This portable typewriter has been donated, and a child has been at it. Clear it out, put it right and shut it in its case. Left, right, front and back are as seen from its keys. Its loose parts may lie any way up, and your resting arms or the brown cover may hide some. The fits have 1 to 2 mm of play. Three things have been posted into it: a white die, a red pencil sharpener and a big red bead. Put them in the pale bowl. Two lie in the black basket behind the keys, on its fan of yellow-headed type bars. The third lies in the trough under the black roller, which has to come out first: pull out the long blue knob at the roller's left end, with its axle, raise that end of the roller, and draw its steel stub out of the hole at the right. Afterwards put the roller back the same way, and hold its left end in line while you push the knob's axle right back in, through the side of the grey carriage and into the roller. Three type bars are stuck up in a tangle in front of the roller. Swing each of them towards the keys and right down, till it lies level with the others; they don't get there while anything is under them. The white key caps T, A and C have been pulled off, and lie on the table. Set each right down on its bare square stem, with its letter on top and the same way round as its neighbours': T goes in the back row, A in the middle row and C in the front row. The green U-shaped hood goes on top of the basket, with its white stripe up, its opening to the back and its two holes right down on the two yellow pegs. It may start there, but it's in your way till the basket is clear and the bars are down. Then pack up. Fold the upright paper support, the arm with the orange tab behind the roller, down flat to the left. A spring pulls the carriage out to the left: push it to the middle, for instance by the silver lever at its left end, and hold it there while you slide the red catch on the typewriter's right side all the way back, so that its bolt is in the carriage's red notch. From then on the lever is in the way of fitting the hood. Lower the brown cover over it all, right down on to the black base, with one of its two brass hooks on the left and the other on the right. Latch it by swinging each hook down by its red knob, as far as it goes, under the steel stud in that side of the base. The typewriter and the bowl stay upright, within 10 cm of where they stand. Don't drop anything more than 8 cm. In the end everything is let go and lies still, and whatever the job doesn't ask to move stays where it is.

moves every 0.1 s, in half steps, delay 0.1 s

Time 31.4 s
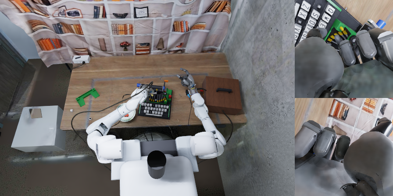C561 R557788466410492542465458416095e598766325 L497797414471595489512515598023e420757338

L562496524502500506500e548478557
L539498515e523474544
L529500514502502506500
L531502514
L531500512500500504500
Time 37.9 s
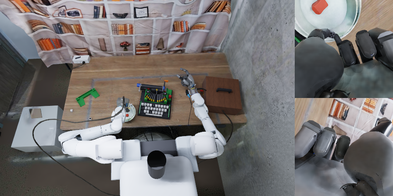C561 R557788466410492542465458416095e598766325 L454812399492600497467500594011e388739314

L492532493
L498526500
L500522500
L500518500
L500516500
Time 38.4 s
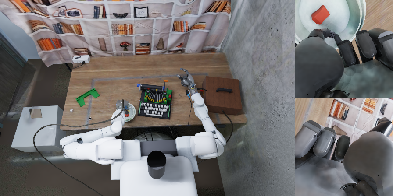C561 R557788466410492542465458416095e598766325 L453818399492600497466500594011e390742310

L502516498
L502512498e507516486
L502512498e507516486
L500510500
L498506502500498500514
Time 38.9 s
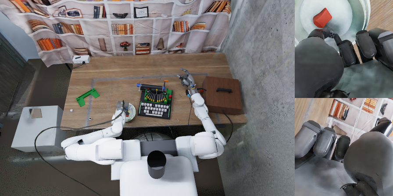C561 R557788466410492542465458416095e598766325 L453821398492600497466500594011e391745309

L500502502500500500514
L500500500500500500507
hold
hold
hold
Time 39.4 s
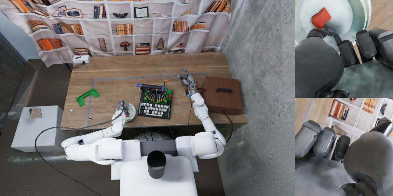C561 R557788466410492542465458416095e598766325 L453821399492600497466500594019e391745309

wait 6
L508470505502500498500
L514440507504502496500
L511446511504502498500
L527462522508504497510
L548470529513508491510
L562470534515510489505
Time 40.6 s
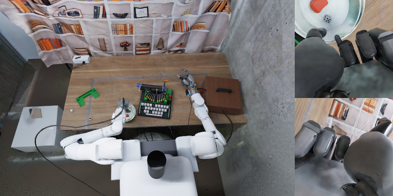C561 R557788466410492542465458416095e598766325 L459811402496600503469496595028e391744310

L537482521508506495500e514522499
L539486523508506495508e518526499
L548488529511506493508
L562482536513508491500
L542488525509506493500
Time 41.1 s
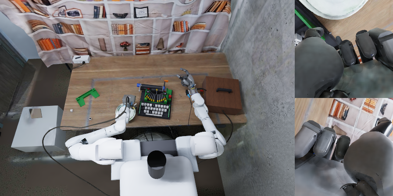C561 R557788466410492542465458416095e598766325 L471806409503599513474489596035e396750312

L542490525509506493506
L550488531511508493506
L562484538513510491500
L542490525508508495500
L542492525506508494500
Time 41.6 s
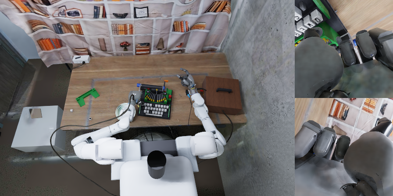C561 R557788466410492542465458416095e598766325 L483803417510597521480482596040e401755315

L554488532511508491500
L564484536513510489500
L541492523506508494500
L540492525506508494500
L554488534511508491500
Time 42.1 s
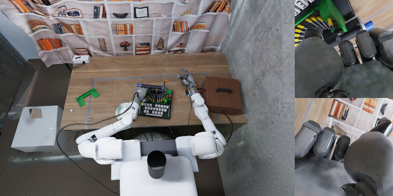C561 R557788466410492542465458416095e598766325 L495800424519594527485475596040e406759319

L564486538513510489500
L540494525509508493500
L540502525509508493500
L554506534511510491500
L550504530509510493500
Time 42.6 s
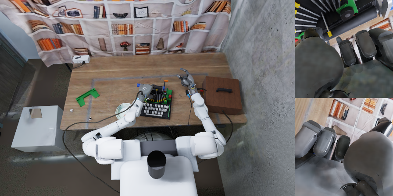C561 R557788466410492542465458416095e598766325 L508798432530589535490467594040e412762322

L523520516502506498500
L504532506
L499528490
L499516480
L500508464
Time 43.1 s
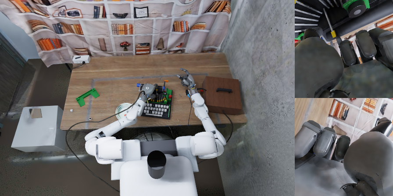C561 R557788466410492542465458416095e598766325 L511802432531588535492466594040e415763323

L497504456
L498512446
L498518444
L499508456
L500496470
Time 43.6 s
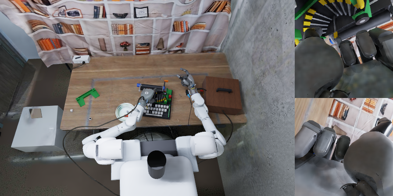C561 R557788466410492542465458416095e598766325 L509804422531588535492466594040e412763319

L508484507484500497485
L512484533468500496485
L512478553464500496476
L512482555464500498484
L509498545472500498487
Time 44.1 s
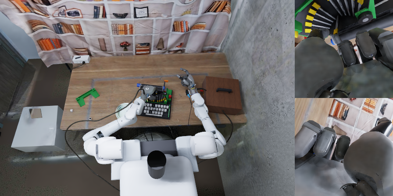C561 R557788466410492542465458416095e599765324 L512801427534594510492492599007e414761326

L503506538482500499493
R491494487499492486491 L499522508487500511500
R482488477496484472491 L495532484488500525500
R476482472496482466489 L494538472486502533500
R470480470498480466493 L492542469481504539500
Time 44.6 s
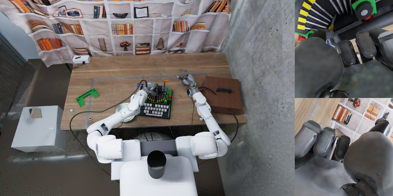C561 R555786462407508535465462414081e605762323 L513802430522598501492501600000e419758337

R470484468496480466490 L490542471481504541500
R468486468496480466492 L490542475483504541500
R500500500500500500500 L500500500500500500500
R500500500500500500500 L500500500500500500500
R502514494497498492500 L482502503500496506500
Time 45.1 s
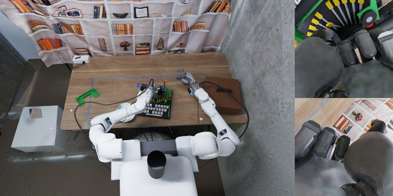C561 R551786458407525526467465412070e612755323 L511805427506600494492506600000e423754345

R498492498500498494500 L496508496
R496496500
hold
hold
hold
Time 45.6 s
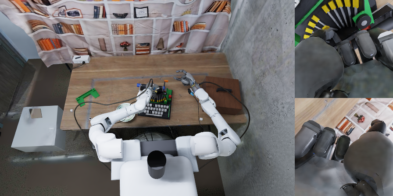C561 R551785458407527525467466412070e613755323 L511806427503600493492507599000e424753347

hold
L502504496494502506500
L502510494487502513500
L506508494485502517500
L504504498491502509500
L502504500497502510500
L496512496497502514500
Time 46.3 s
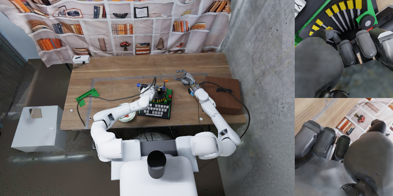C561 R551785458407527525466467412070e613755322 L511808425493598484492516598000e428750352

L503512492495504514500
L500510494495502510500
L498510496497502510500
L498512494499502512500
L499516492499502514500
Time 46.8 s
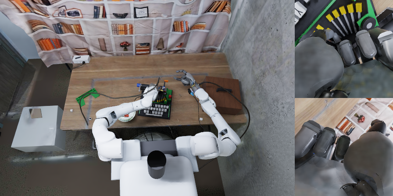C561 R551785458407527525466467412070e613755322 L511810424482597482492517598000e432747355

L499514492499502512500
L499512492499502510500e511482517
L499512492499502510500e511480517
L500512494499504512500
L500512494499502508500
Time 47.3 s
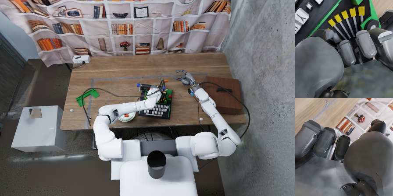C561 R551785458407527525466467412070e613755322 L510813422473594481492517598000e435745358

L501512492499502508500
L499514492497502508500
L499516492497502508500
L498512494e507484513
L500512494e503484512
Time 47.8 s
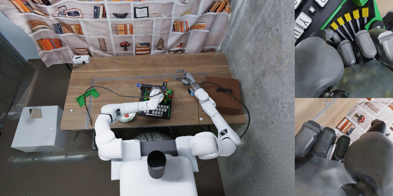C561 R551785458407527525466467412070e613755322 L510817420468593480492518598000e438744359

L500510500
L500510498
L500508496
L500500500
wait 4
R493498489499494488495 L498472500500500498514
R483494481498488478495 L496442502502500496506
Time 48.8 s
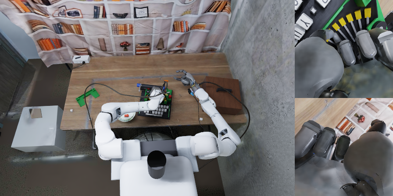C561 R551785457408530524466467412067e614753323 L510816420467592480492518598002e436741361

R479490481499488480500 L497438508504500494500
R477490482499490482495 L493436514505502488511
R479496481497490480495 L483432513505504482514e438466502
R477492478499488480500 L477424518509504481507e428462495
R483494487501492488500 L485444515509502489500
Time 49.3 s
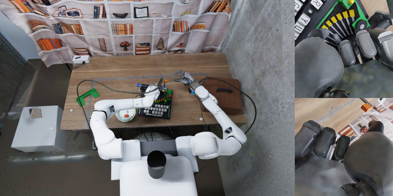C561 R548783453413547516469472409059e619747324 L507800422477596484496515599013e426736361

R481498485499492486495 L477458516505504484514
R479500479498490478495 L462456523505506478514
R477492480500490478500 L452454531507502478508
R477492482499490480495 L452470533507504478510
R479498481497490480495 L444488534507506478510
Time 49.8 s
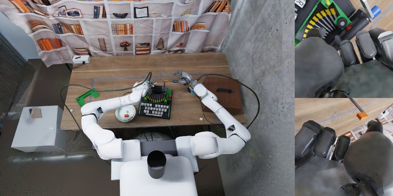C561 R544782449422561509470476408051e622741326 L499791427492599490503510599031e411733354

R479496481497490480500 L427496541507502480505
R483496485499492488500 L452496529505500486500
R483498485501492486496 L452498529503502486500
R485504483499492480495 L448498532503506482500
R479500481499492480500 L423500545505502480500
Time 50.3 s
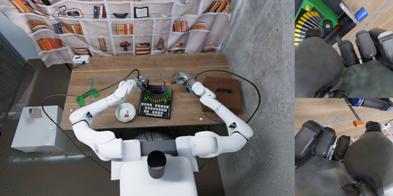C561 R541782445432573504473480406044e624737328 L486791435508599493509506599035e399732343

R483498487499494486500 L444498532505500486500
R483500485499492486500 L446508530503502486500
R483500483499492480500 L446512532503506480500
R477498480500492478500 L421520543503504480500
R481498485499494488500 L444514528503500488500
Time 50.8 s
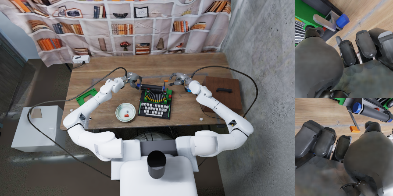C561 R538782442446584500475484405044e623734333 L473793443524597496515500599035e394731338

R479502481499492482500 L475508512
R478506476500490470500
R464506469500488466500e479502545
R462514467500488466500
R464524465498488468500
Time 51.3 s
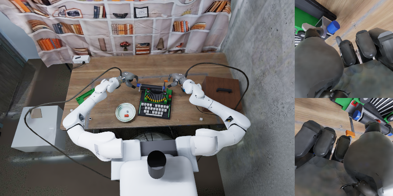C561 R534783437469595499478491403044e620733341 L469794445526597497514500599035e394731337

R466528466498490466500
R470528468498490468500
R470528468498490474500
R482526477498494478500
R487518483497496486500
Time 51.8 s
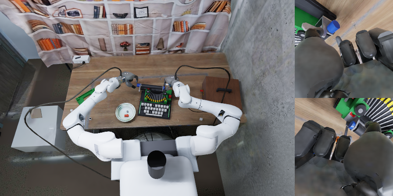C561 R529788432494600498482497402044e613732352 L470794445526597497513500599035e394731337

R491514487499496488500
R495512492501498488500e481508513
R491516487499496488500e479512515
R491520485497496488500
R493518487499496486500
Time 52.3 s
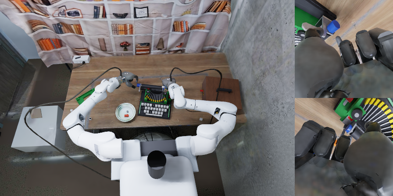C561 R527790429504600498485499401044e608733357 L470794445526597497514500599035e394731337

R493512491501498488500
R496510494498500494500
R500506496e496508498
Re500510494
hold
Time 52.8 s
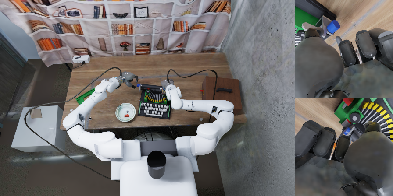C561 R526792428509600498485500401044e606732360 L470794445526597497514500599035e394731337

hold
hold
hold
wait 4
R481506519 L513516515
R461512535 L526534532
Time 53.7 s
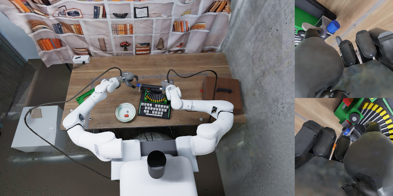C561 R524792429509600498486499401044e603734361 L471795446526597497514499599035e395732338

R455514543 L524548528
R459512547 L513554519
R459512547 L501548508
R459512547 L498538502
R463512544e451520511 L494522500
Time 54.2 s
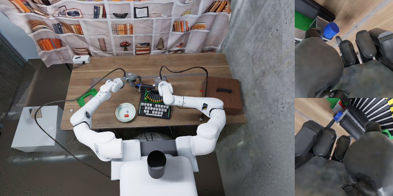C561 R512796439509600498486499401044e592737366 L475805450526596497514499599035e401736343

R469510538e458520505 L496510500
R478512529 L498504500
R487518519 L498504500
R493520514 L496504500
R496522506 L496504500
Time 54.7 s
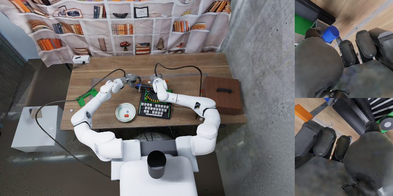C561 R506799446509600498486500401044e583740368 L475806450526596497514499599035e402736343

R496518506
R496512504
R500512502
R500514500e497518488
R500518498e497520486
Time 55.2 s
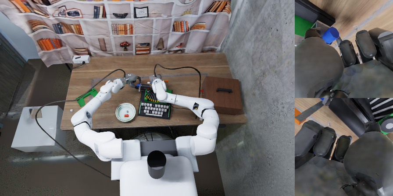C561 R505802447509600499486500401044e582742367 L474806450526597497514500599035e402736343

R500516496
R502506500
hold
R500500502500498500477 L500500500500500500480
R500500502500498500477 L500500500500500500480
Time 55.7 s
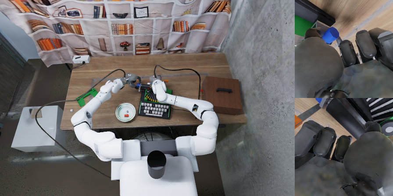C561 R505804447509600498486499401028e581744366 L474806450526597497514500599026e402736343

R502500500500500500494 L500500500500500500493
hold
hold
hold
R502500500500500500506 L500500500500500500506
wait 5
R498500500 L498500500
R496498500 L496500502
L484500503
L474500504
